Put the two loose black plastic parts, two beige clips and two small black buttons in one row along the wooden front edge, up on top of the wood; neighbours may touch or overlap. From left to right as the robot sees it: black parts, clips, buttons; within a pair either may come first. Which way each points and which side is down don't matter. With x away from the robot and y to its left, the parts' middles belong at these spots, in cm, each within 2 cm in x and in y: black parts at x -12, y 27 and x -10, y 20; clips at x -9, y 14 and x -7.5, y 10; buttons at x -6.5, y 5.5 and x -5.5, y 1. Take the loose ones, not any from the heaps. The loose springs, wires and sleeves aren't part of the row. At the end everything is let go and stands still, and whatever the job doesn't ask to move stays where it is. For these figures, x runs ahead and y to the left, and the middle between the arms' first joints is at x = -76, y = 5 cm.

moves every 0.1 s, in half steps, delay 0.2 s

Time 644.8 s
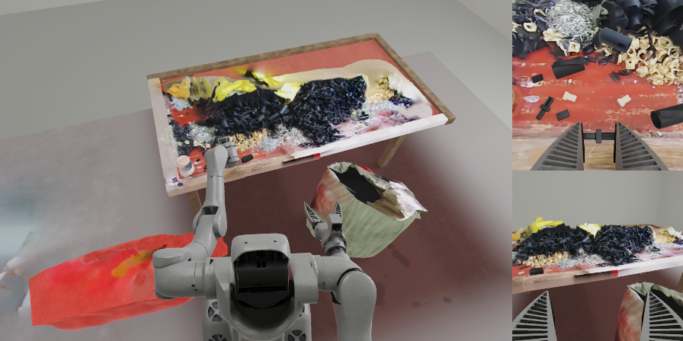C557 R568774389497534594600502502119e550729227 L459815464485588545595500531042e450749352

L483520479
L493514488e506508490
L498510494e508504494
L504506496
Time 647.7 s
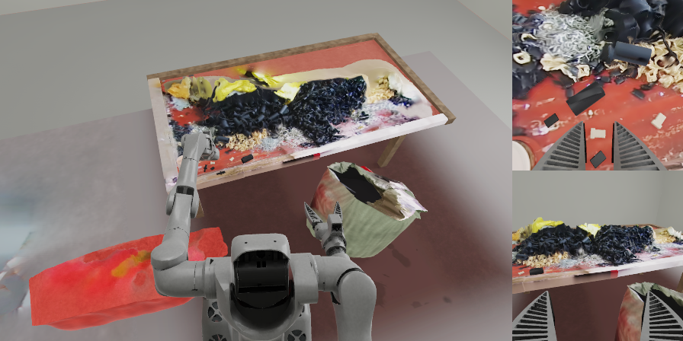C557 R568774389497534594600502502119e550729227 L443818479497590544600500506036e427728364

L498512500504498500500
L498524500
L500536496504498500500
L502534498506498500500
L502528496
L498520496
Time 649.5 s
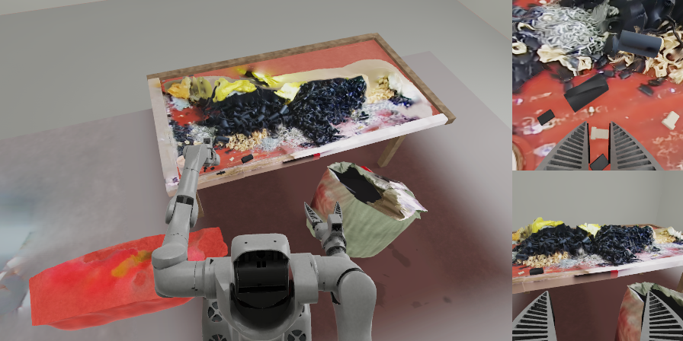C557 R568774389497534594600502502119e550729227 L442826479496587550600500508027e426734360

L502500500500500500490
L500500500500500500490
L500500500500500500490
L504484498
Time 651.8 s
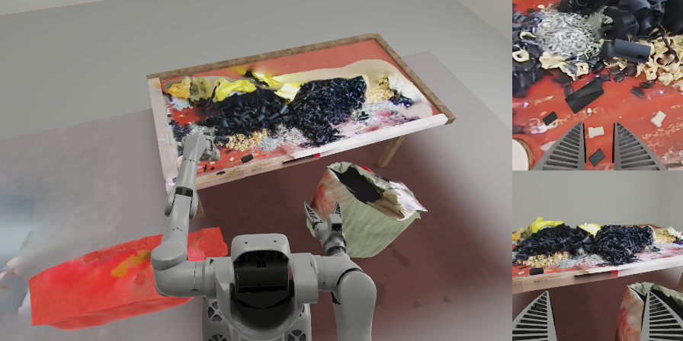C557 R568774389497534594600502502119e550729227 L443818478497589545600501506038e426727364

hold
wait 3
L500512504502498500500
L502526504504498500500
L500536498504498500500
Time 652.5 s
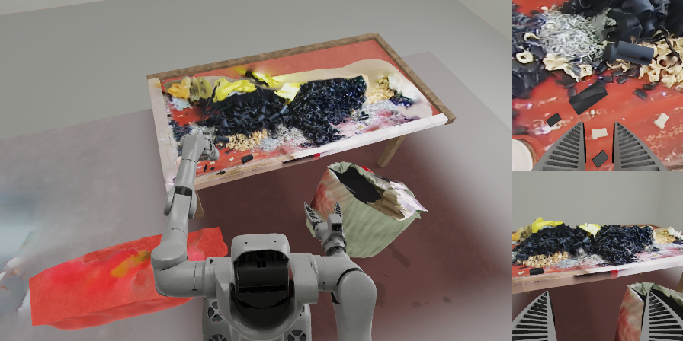C557 R568774389497534594600502502119e550729227 L442818479496589546600501507038e426727364

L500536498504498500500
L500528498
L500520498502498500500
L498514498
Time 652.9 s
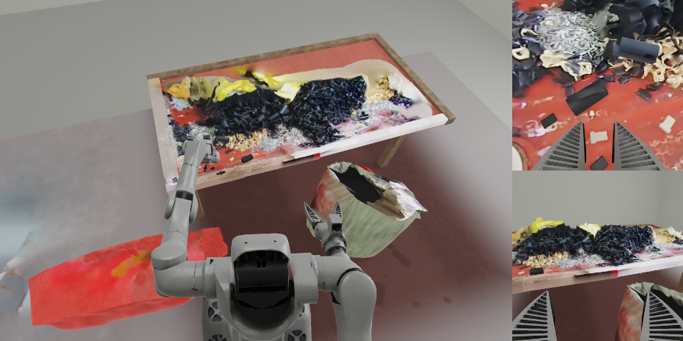C557 R568774389497534594600502502119e550729227 L442824480495587548600501509038e426730363

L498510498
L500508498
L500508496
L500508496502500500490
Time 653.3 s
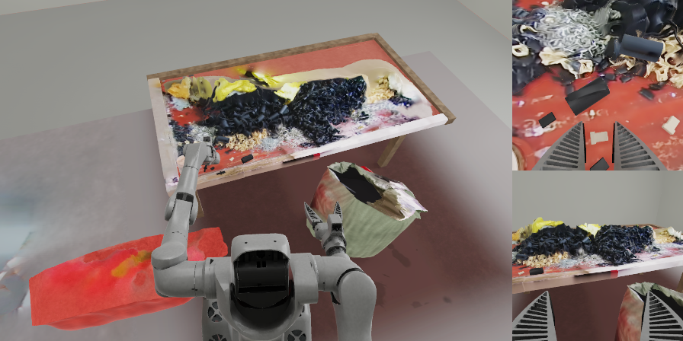C557 R568774389497534594600502502119e550729227 L442825480495587549600500509038e426731362

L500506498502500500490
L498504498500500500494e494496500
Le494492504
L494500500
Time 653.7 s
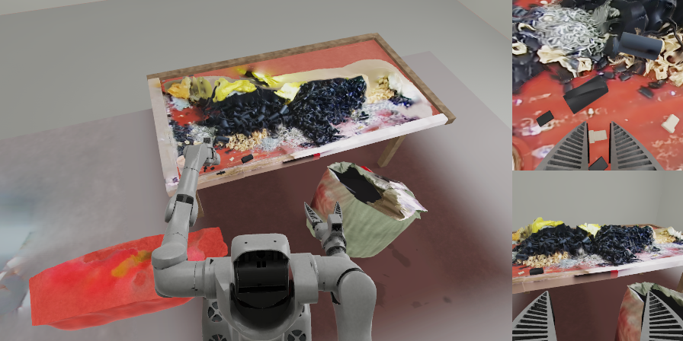C557 R568774389497534594600502502119e550729227 L443826479495587550600500509028e426733361

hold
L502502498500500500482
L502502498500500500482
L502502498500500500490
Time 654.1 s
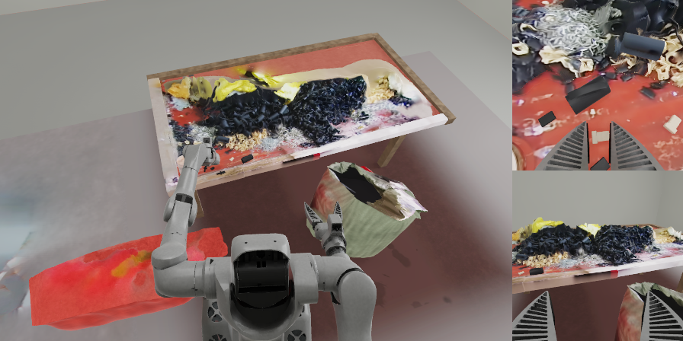C557 R568774389497534594600502502119e550729227 L442826480495587550600500509021e425732361

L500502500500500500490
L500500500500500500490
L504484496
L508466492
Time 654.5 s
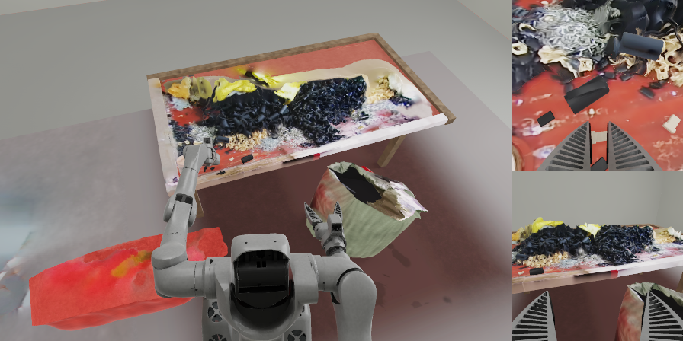C557 R568774389497534594600502502119e550729227 L442826480495587550600500509021e425733361

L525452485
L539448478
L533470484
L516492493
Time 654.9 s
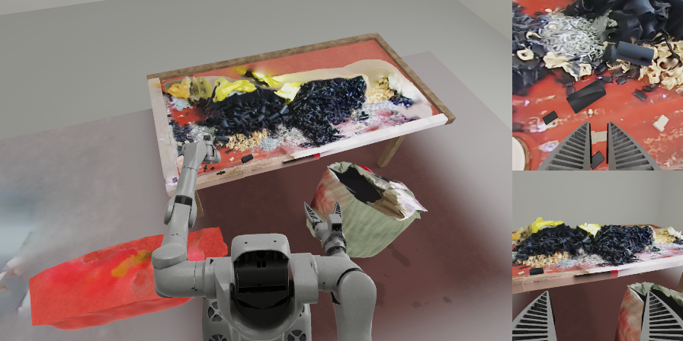C557 R568774389497534594600502502119e550729227 L445817477495587550599500510021e425735360

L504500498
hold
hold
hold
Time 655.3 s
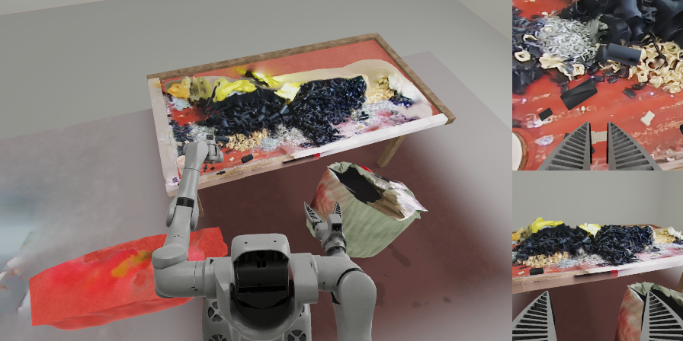C557 R568774389497534594600502502119e550729227 L447816476495587550600500509021e427738358

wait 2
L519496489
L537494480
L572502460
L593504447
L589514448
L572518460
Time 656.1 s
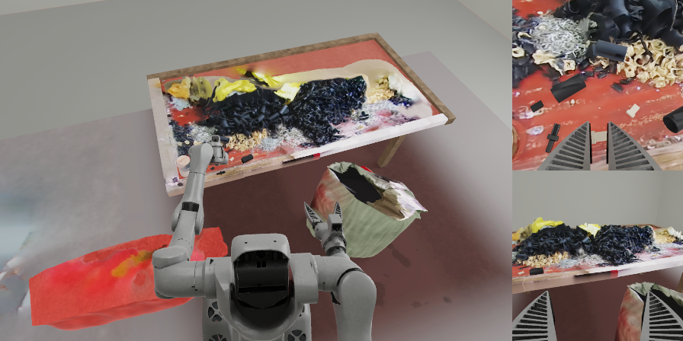C557 R568774389497534594600502502119e550729227 L455814471494586550599501510021e431743356

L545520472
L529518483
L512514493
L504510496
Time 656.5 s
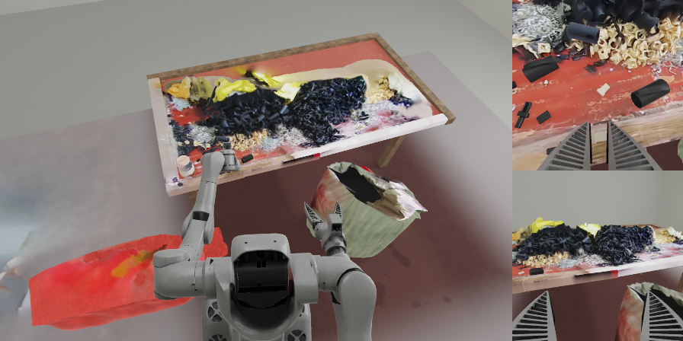C557 R568774389497534594600502502119e550729227 L469818464496587549600500509021e439750351

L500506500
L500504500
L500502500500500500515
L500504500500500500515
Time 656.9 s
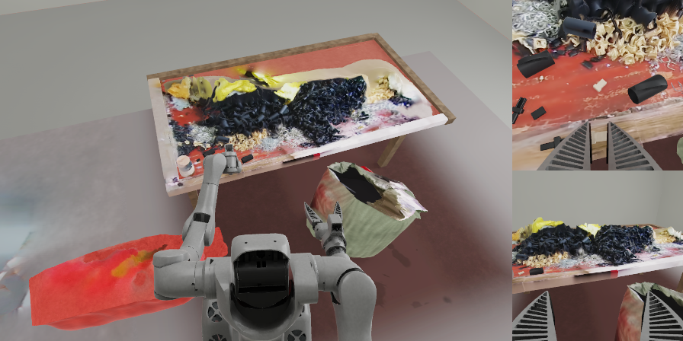C557 R568774389497534594600502502119e550729227 L469819463495587550600500509021e439750350

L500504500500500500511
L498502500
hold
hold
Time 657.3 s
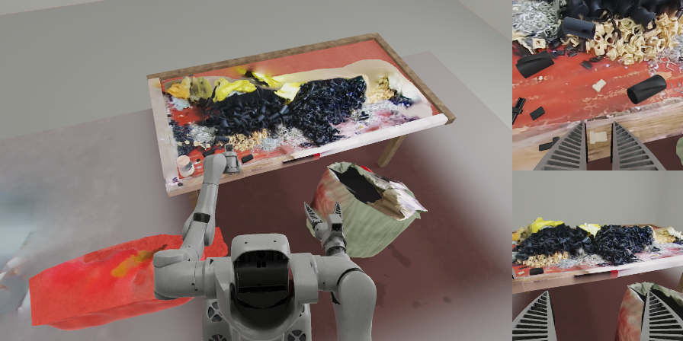C557 R568774389497534594600502502119e550729227 L469819463496587550600500509033e439750350

L498492508
L497482518
L499478528502508500500
L500480534504514500500
L490486536504520500500
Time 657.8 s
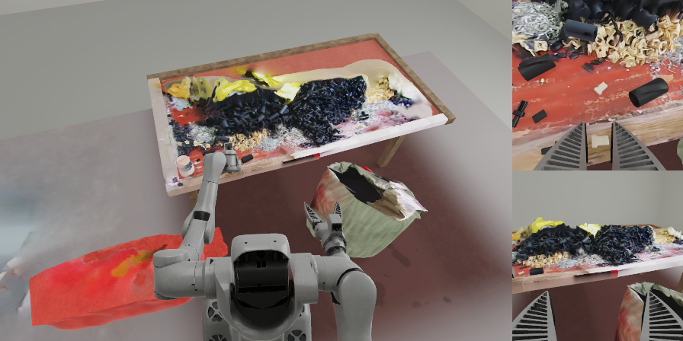C557 R568774389497534594600502502119e550729227 L470817466497587550600499507033e437747352

L488488537506524500500
L480490541508528500500
L480492541508530500500
L474492543510528501500
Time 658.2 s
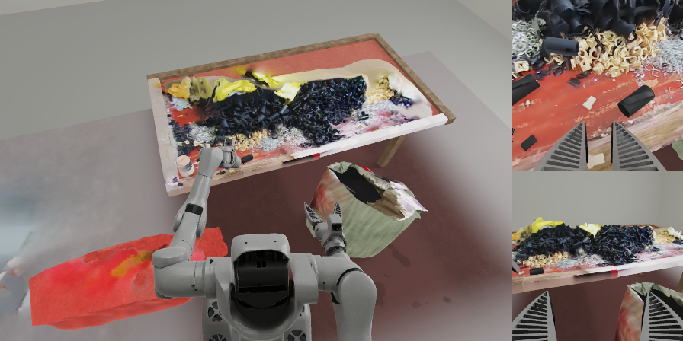C557 R568774389497534594600502502119e550729227 L472816472508585552599498488033e430740357

L476490545510528501500
L480494545508528500500e465430526
L482492547508526498500e481434527
L480488547508518498500
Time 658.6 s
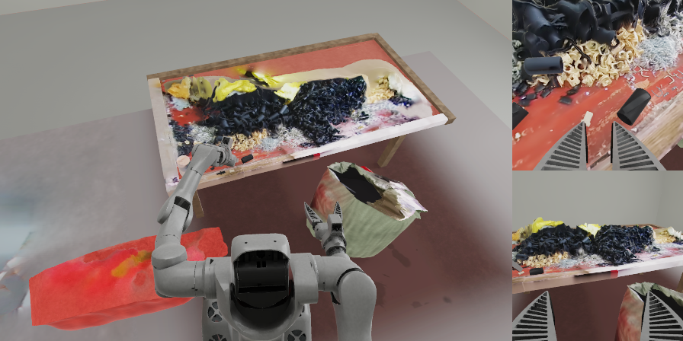C557 R568774389497534594600502502119e550729227 L471818478518583553595499468033e422731361

L486494541508516500500
L497496526504508500500
L501490514
L506492504
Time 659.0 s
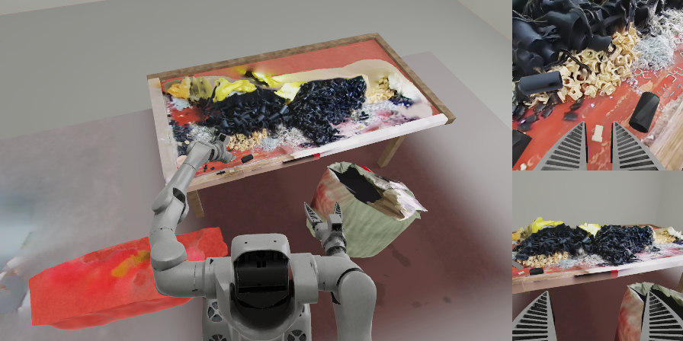C557 R568774389497534594600502502119e550729227 L467819485526581553590501455033e421722365

L502496502
L502496502
L502496502
L502496502
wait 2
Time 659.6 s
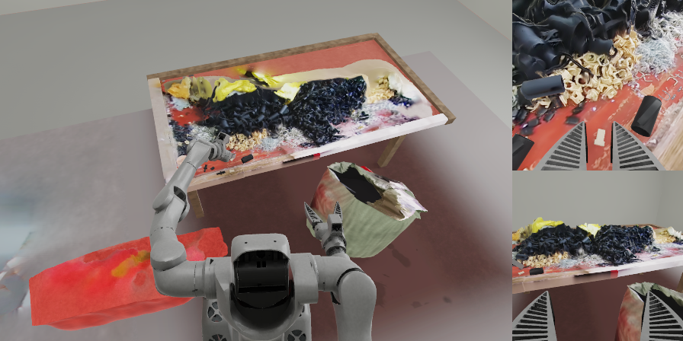C557 R568774389497534594600502502119e550729227 L468818486526580553590501455033e422721366

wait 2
L502512500502500498500
L502526500504500496500
L500536496504500496500
L496538496504498498500
L496530496
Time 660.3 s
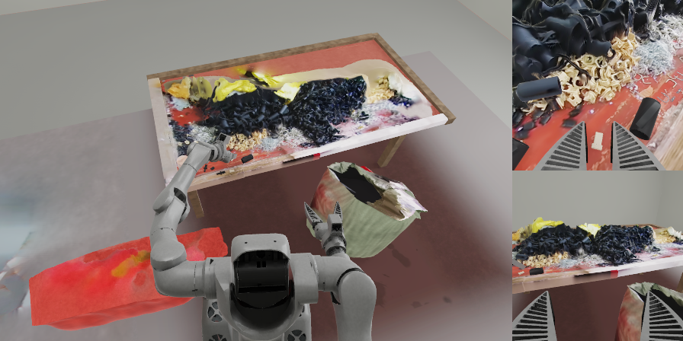C557 R568774389497534594600502502119e550729227 L469821486528578556589500455033e422723365

L494524496
L496514498502500500500
L496512498
L496510498
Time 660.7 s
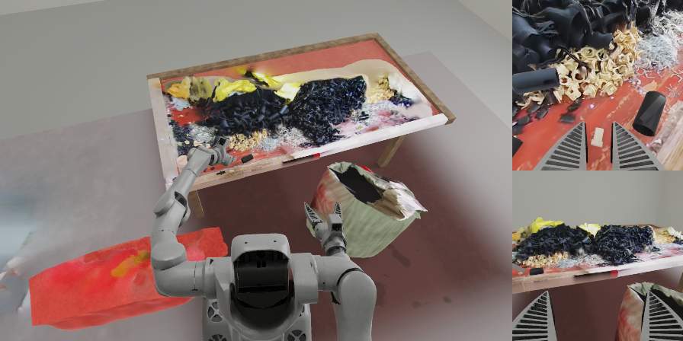C557 R568774389497534594600502502119e550729227 L469824486528577557590500456033e422725364

L496508500
L496508500500498500487
L498506498500500500487
L496504498500500500493
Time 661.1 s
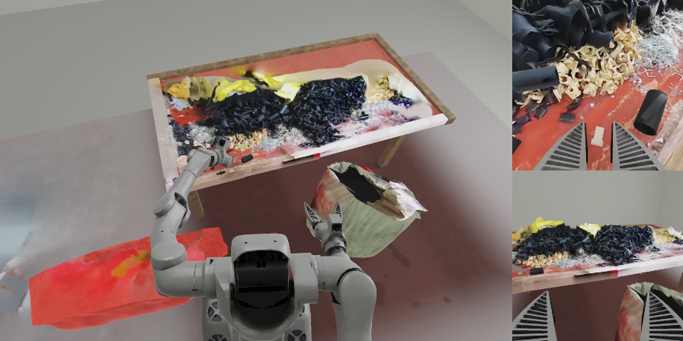C557 R568774389497534594600502502119e550729227 L469825486528577557590500456028e422726363

L498504498
L498504498
hold
L498502498500500500487
L500502500500500500487
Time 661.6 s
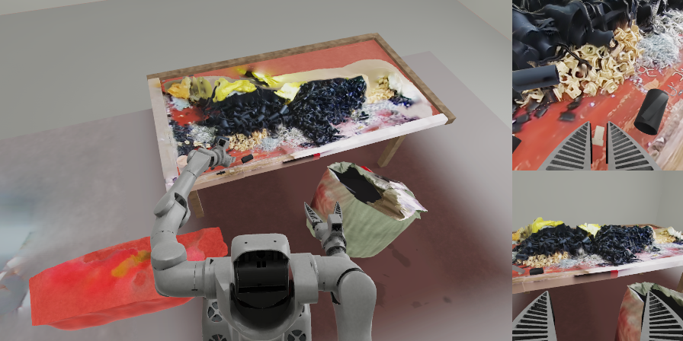C557 R568774389497534594600502502119e550729227 L469826486528577558590500456020e422726363

L500500500500500500495
L500500500500500500495
L500500500500500500495
L502482496
